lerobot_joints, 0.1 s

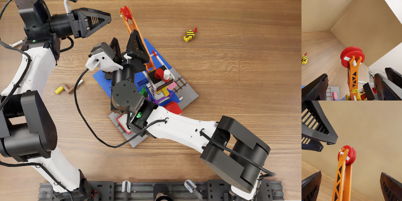R joints 58 111 70 54 59 -51, 388 93 311, 99 -3 11, -9 -76 64, 74. L joints 8 111 80 20 87 -35, 459 147 305, 20 -98 0, -68 -14 72, 56. Camera 29 21 890, 31 1 -95, -1 -100 -1
{"right_j1.pos": 57.8, "right_j2.pos": 110.9, "right_j3.pos": 69.5, "right_j4.pos": 53.8, "right_j5.pos": 58.9, "right_j6.pos": -51.0, "right_grip.pos": 82, "left_j1.pos": 7.9, "left_j2.pos": 111.2, "left_j3.pos": 80.3, "left_j4.pos": 19.6, "left_j5.pos": 86.9, "left_j6.pos": -35.0, "left_grip.pos": 62}

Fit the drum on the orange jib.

{"right_j1.pos": 57.8, "right_j2.pos": 110.9, "right_j3.pos": 69.5, "right_j4.pos": 53.8, "right_j5.pos": 58.9, "right_j6.pos": -51.0, "right_grip.pos": 82, "left_j1.pos": 8.2, "left_j2.pos": 110.9, "left_j3.pos": 80.5, "left_j4.pos": 18.8, "left_j5.pos": 87.2, "left_j6.pos": -34.4, "left_grip.pos": 62}
